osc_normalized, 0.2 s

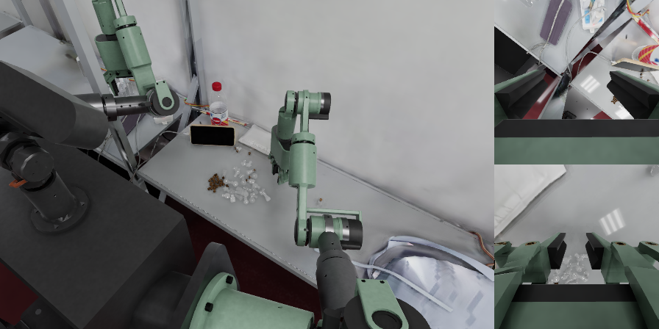R 507 -34 64, 6 5 -100, -55 -83 -8, 28. L 407 459 240, 0 0 -100, 66 -75 0, 75. Camera -109 -328 953, 52 35 -78, 56 -83 0

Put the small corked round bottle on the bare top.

[-0.019, 0.299, -0.019, 0.047, -0.011, -0.169, 0.21, 0.000, 0.000, 0.000, 0.000, 0.000, 0.000, -1.00]
